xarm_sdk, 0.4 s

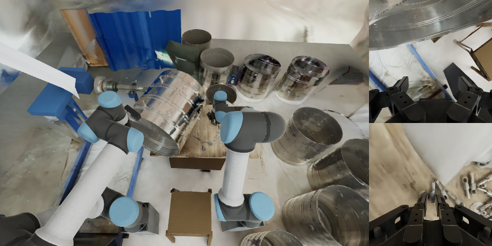R 598 -202 25, 0 0 -100, -57 -82 0, 16. L 324 310 310, 0 0 -100, -67 -74 0, 85. Camera -126 40 1070, 57 -2 -82, -3 -100 0
right.set_servo_cartesian([598.5, -202.0, 24.6, 179.9, 0.0, -34.9])
right.set_gripper_position(163)
left.set_servo_cartesian([324.4, 310.2, 310.3, -179.9, 0.0, -42.2])
left.set_gripper_position(849)

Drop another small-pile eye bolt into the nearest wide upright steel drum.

right.set_servo_cartesian([596.5, -203.0, 22.8, 179.8, 0.2, -34.9])
right.set_gripper_position(5)
left.set_servo_cartesian([324.3, 310.2, 310.3, -179.9, 0.0, -42.2])
